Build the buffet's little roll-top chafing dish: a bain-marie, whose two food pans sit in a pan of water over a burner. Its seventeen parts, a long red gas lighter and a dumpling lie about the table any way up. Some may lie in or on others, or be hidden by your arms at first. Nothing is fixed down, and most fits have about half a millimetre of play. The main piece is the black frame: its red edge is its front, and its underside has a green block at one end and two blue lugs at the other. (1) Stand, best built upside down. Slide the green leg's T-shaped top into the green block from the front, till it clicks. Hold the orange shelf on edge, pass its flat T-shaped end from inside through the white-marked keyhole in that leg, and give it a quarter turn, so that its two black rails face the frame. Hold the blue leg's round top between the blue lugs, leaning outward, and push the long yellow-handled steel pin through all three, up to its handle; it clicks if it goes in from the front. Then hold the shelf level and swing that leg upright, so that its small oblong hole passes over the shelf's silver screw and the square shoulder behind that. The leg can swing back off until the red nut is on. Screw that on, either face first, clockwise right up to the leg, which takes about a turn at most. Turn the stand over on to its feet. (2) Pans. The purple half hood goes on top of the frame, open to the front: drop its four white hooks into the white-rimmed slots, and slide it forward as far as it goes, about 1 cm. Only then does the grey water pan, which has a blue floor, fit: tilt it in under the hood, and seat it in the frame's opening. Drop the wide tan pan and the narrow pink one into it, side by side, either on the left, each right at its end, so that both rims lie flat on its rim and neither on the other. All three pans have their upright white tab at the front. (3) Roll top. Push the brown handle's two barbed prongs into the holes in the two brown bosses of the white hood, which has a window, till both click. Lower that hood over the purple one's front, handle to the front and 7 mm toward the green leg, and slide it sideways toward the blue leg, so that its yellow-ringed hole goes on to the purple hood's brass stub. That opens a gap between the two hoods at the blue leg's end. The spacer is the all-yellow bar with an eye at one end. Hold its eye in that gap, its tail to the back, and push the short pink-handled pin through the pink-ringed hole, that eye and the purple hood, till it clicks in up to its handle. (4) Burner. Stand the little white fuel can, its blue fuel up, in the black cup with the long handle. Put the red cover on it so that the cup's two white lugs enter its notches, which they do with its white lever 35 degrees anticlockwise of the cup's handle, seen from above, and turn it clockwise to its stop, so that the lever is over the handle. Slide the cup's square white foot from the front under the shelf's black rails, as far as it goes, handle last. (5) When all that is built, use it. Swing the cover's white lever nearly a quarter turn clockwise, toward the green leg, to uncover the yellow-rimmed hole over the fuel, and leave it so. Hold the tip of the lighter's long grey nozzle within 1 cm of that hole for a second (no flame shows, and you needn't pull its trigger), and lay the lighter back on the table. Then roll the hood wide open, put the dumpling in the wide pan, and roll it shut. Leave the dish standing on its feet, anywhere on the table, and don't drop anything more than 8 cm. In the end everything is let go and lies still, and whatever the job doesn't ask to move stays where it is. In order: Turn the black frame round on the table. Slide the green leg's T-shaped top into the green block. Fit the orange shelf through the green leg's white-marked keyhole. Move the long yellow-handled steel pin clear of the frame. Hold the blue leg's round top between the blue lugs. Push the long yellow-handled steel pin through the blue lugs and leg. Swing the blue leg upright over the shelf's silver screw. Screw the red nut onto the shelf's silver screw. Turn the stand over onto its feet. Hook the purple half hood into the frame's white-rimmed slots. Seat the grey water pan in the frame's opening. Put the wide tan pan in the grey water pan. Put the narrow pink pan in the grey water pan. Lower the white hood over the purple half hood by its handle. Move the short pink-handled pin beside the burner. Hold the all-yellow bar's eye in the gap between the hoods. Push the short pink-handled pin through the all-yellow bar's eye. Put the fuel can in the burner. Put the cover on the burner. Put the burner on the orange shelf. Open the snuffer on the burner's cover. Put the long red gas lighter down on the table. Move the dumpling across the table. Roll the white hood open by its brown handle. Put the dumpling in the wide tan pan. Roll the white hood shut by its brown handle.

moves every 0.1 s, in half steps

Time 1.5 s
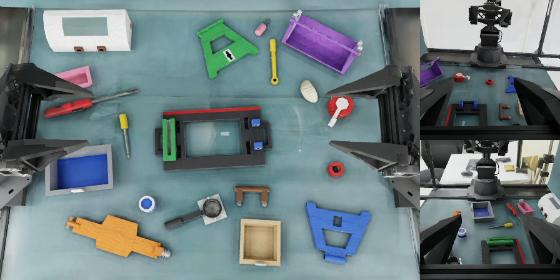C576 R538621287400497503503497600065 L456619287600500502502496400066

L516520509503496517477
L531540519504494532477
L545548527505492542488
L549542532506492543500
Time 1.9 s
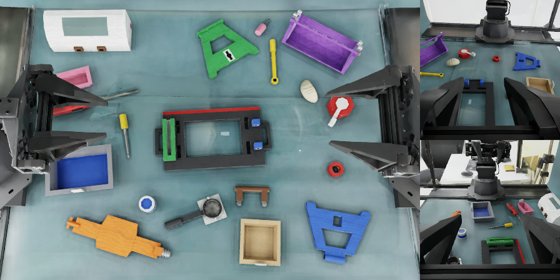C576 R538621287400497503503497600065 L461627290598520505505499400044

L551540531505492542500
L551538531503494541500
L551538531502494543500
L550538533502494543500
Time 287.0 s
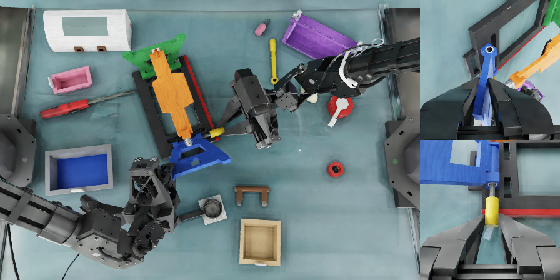C576 R503692302425559471464501593013 L479681281522565573484429569008

R491496489 L494502498
R492498490 L496502499
R495498489 L496502499
R495496489 L496502499
R495496489 L496502499
R495496489 L496502499
R495496489 L496502499
R495496489
R496496492
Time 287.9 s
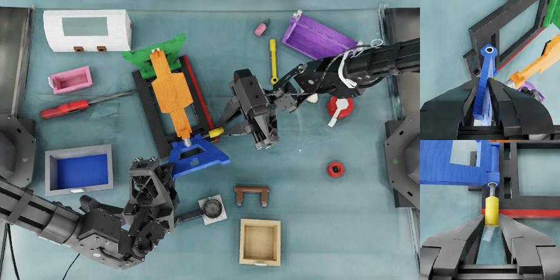C576 R502692302425559471464501593013 L478681281521566573484429569008

R496496492
R496496492
R497498493
R496496492
R496496492
R497496493
R497498493
R497496493
R497496493
R497496493
R497496493
R497496493
R497498493
R494498491499500502490 L503498500499498502493
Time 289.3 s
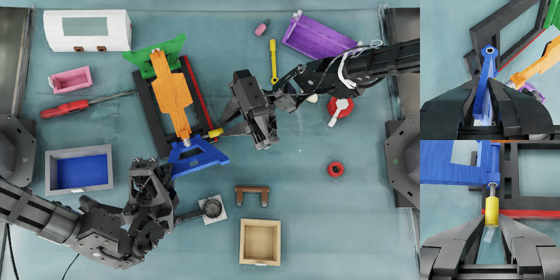C576 R502692301425559471464501593013 L478681281520566572484430569008

R490498490 L503498500499498504493
R485496490 L501500498500498497493
R484498489498500503490 L503504500502500490493
R481496485 L500502503501506491493
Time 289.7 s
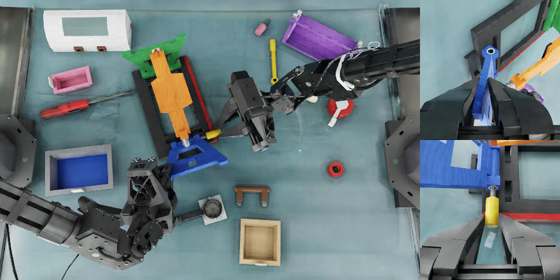C576 R500692301424559471465502594013 L477681281521566572484430569008

R482498487 L498500506502512497493
R486496488 L502498504500506500493
R490498490 L507498500500498503493
R491498489 L509498501
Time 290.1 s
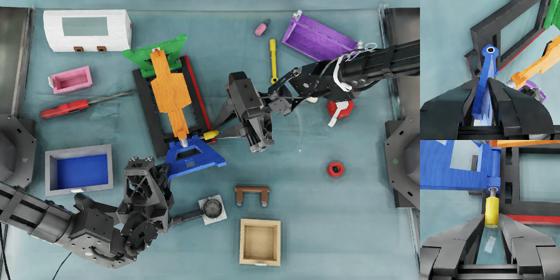C576 R499692300424558471465502594013 L476681281522566572486429570008

R492498490 L510498502
R493496493 L510500502
R496496492 L510500502
R495496494 L510500502
R495496494 L510500502
R495496494 L510500502
R495496494 L510500502
R495496494 L510500502
R495496494 L510500502
R495496494 L510500502
R495496494 L510500502
R495496494 L510500502
R490496490 L508500503500500500493
R485496490500502503490 L506498499499500502493
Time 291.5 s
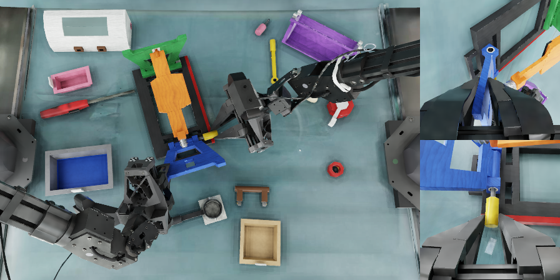C576 R499692300424558471466502594013 L476681281521566572487429570008

R482496487 L500502500501502496493
R479496485499502502490 L497504500501504491493
R483496486 L499504502501504491493
R483496486499502502490 L500502503501506496493
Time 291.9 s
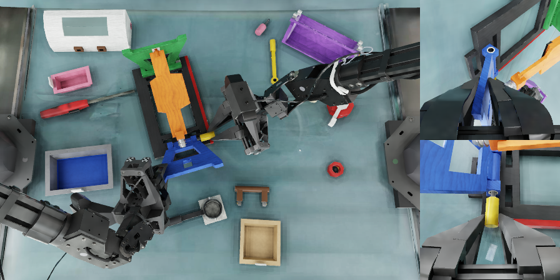C576 R497692299423558473467502595013 L475681281524566571487429569008

R481494485 L498500506501510498493
R483494486 L504500505500504500493
R486494485 L509500501499498502493
R491496489 L509500501
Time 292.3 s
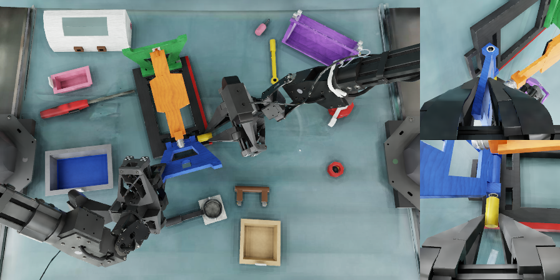C576 R496692299423558474469502595013 L474681281526566571490429570008

R492496490 L510500502
R493496493 L509500501
R493496493 L509500501
R493496493 L509502501
R496496492 L509500501
R494494491 L509500501
R496496492 L509502501
R494494491 L509502501
R496496492 L509500501
R494494491 L509500501
R494494491 L509502501
R494494491 L509502501
R496496495 L506500502501498498514
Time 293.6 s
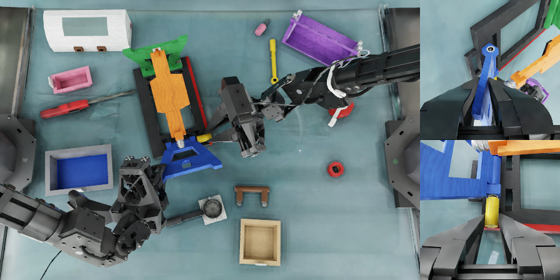C576 R496692298423558473468502595013 L474681281525566570490430570009

R500498497 L502500501500500500505
hold
R502502518 L501502488
R504502529501508498490 L500500486
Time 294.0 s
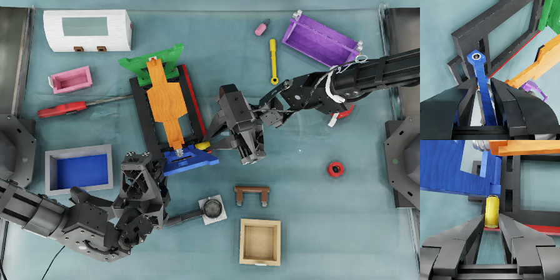C576 R495691294424557470465502594013 L475681283524567571489430570013

R504502529501508498490 L500500486
R504502532501508498490 L499500487
R504502529501508498490 L499500487
R503502531501508498490 L500500486
R504502529501508498490 L500500486
R504502529501508498490 L500500486
R504502532501508498490 L500500486
R505502531500508500490 L500500486
R504502532500508500490 L499500487
R504502532501508498490 L501500488
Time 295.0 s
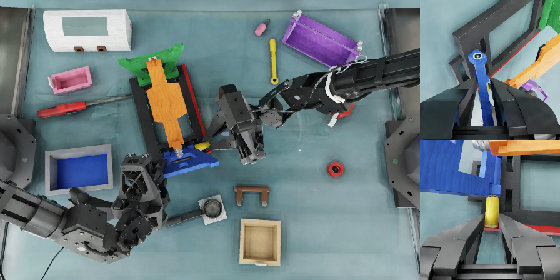C576 R495691294424557470465502594013 L474681282524567571489429570013

R504502532501508498490 L500500493
R504502532501508498490
R504502532501510498490
R504502532500510500490
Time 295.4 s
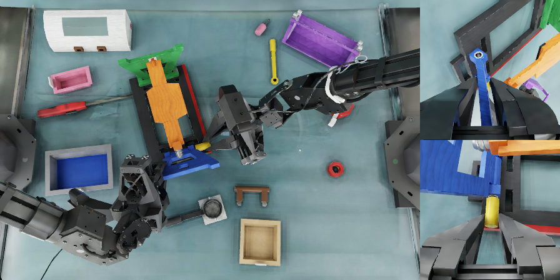C576 R495691294424558470464502593013 L474681281525566570490429570013

R504502532500510500490
R506502533501508498490
R506504533501508498490
R506502533501508498520
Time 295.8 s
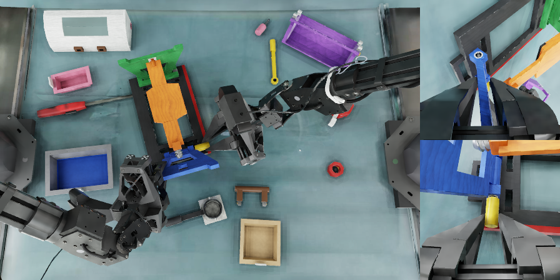C576 R495691293424557470464502593015 L474681281525566571490429570013

R506502533500508500520
R505502535500508500515
R506502536501510498500
R507504539501510498500
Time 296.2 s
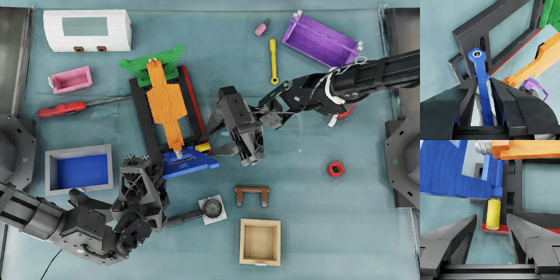C576 R495691293424557469464502593031 L475681281525566570490429570013

R505504538501510498500
R505504538501510498500
R507504539501510498500
R507504539501510498500
R507504539501510498500
R507504539501510498500
R505504538501510498500
R506504536501510498500
R505502528501508498500
R505502521
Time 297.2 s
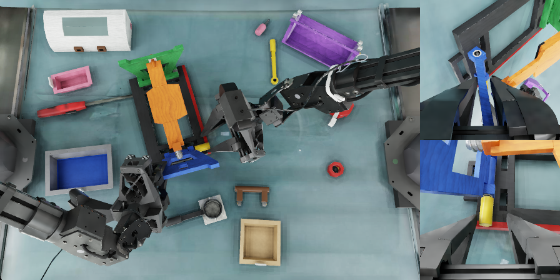C576 R495691295423557471466501594031 L475681281525566570490430570013

R506504519
R505502518
R506504519
R505502518
R503500519
R506502519
R506502519
R506504519
R505500518
R505502518
R524486524
R546472532
R555462541490508498500
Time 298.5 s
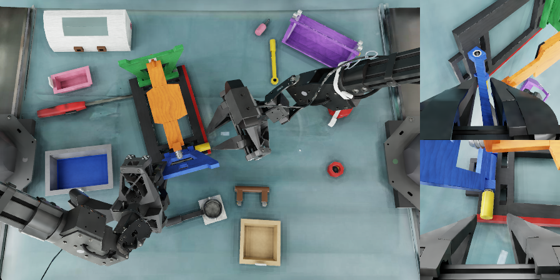C576 R497689296423558471465501594031 L475681281525566570490430570013

R549460544478510497500
R535470541468510497500
R524476539463510496500
R514482536459510496500
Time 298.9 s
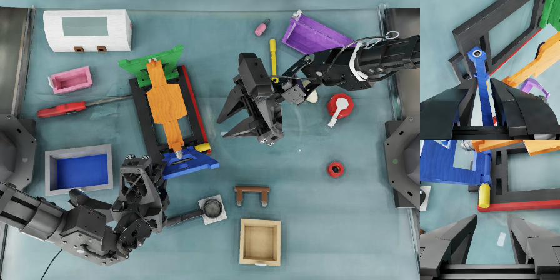C576 R503682300423552464471522593032 L475681281525566570490430570013

R503482541459510496500
R499488543459512496500
R495490543459512496500
R492492543459512496500
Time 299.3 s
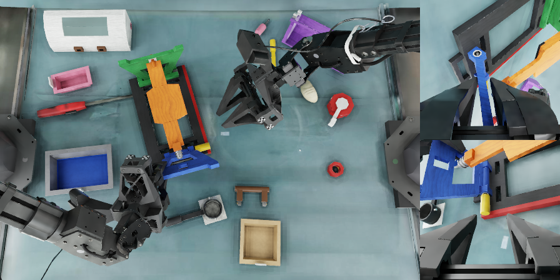C576 R502679304422543455476546586032 L475681281525566570490429570013

R489492544457512495500
R487492542456512496500
R487492542458512497500
R484492540458512497500
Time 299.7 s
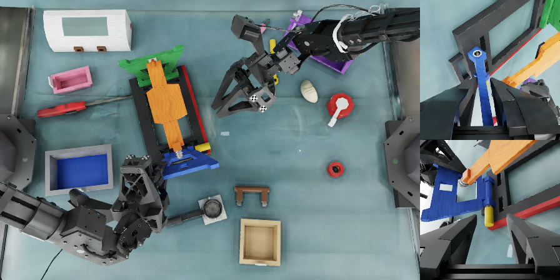C576 R499677308420533449482568571032 L475681281525566570490429570013

R481492541458512497500
R480494539458512497500
R480494539458512497500
R478492538459512496500
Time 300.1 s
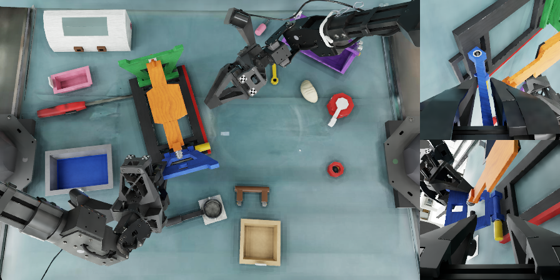C576 R495675311419521446488585551032 L475681281525566570490429570013

R476492537458512497500
R485494531474510499500
R486496527478510500500
R486496527477512498500
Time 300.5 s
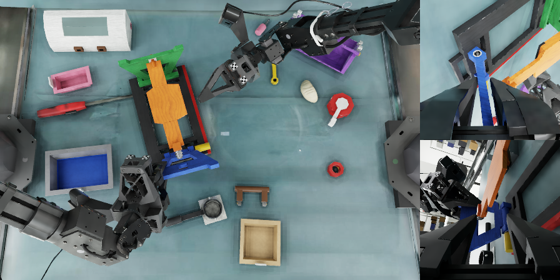C576 R492674313417513446491593537032 L475681281525566570490429570013

R484496526474510499500
R491496523483508500500
R492496519486508500500
R487496518483508500500
